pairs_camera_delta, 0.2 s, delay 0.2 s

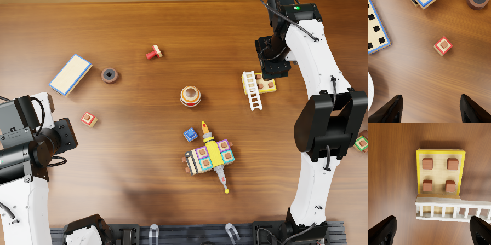R 232 -157 893, -2 27 96, 15 95 -26, 67. L -293 23 732, -11 -18 98, 96 -29 6, 51. Camera 903, 0 -31 -95

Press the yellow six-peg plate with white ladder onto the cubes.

R: position x=+1 y=+11 z=+17 rotation rx=-2.4 ry=+1.5 rz=-0.1 grip=+1 | L: position x=-6 y=+11 z=+2 rotation rx=+0.0 ry=-1.4 rz=+0.5 grip=+1
